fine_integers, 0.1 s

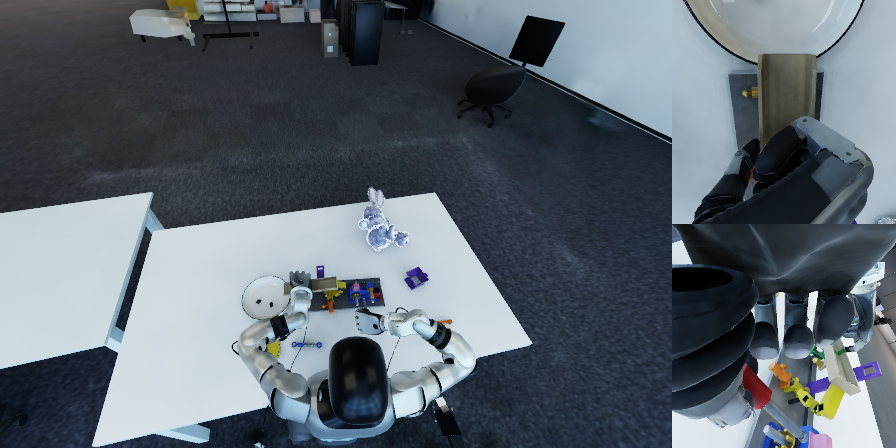R 241 -82 123, 59 -15 -79, 11 -96 26, 16, tips 7 -82 133, 7 -110 131, 13 -77 86, 27 -80 86, 39 -82 70. L 371 132 105, 19 -5 -98, 98 5 18, 42, tips 6 66 136, 2 121 135, 10 78 86, 25 81 82, 38 84 71. Camera -129 50 1011, 66 -4 -75, -4 -100 2
24063,-8178,12271,27707,2683,8892,1558,735,-8195,13282,660,-11009,13112,1295,-7663,8639,2748,-7951,8617,3944,-8232,7013,37055,13171,10468,20551,21427,1381,4218,609,6610,13633,204,12138,13452,1027,7798,8552,2459,8067,8159,3824,8399,7085

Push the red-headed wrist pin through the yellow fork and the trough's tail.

25701,-3326,9840,28811,1756,10226,0,733,-8187,13286,659,-11010,13113,1293,-7664,8632,2751,-7951,8631,3944,-8232,7013,37010,13210,10363,20603,21438,1415,0,601,6587,13640,211,12108,13449,1024,7800,8543,2459,8067,8158,3823,8401,7077
